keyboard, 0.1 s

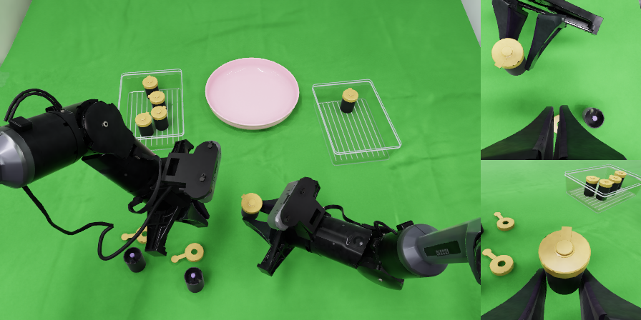R 22 602 318, -76 40 51, 51 -10 85, 27. L -55 537 277, 51 86 -2, -16 7 -99, 4. Camera 688, 0 82 57, 100 0 0

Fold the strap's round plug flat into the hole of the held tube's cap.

R> d20 w19 k1 e5 l1 x14 L> a12 f8 w6 i1 q4 j2 z8
